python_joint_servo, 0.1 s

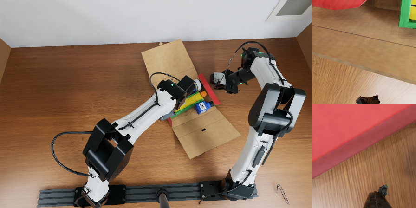R joints -15 135 106 -67 -28 -98, 437 -282 40, 5 48 -88, 99 -14 -2, 0. L joints -45 120 98 -68 -22 22, 332 11 94, 26 27 -93, -87 -36 -35, 0. Camera 68 20 797, 37 -1 -93, -4 -100 -1
right.servo_j([-0.265, 2.350, 1.857, -1.164, -0.496, -1.712])
right.gripper.move(0.000)
left.servo_j([-0.785, 2.088, 1.708, -1.184, -0.386, 0.382])
left.gripper.move(0.000)

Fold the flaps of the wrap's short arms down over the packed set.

right.servo_j([-0.268, 2.346, 1.875, -1.162, -0.521, -1.708])
left.servo_j([-0.787, 2.106, 1.706, -1.194, -0.393, 0.381])
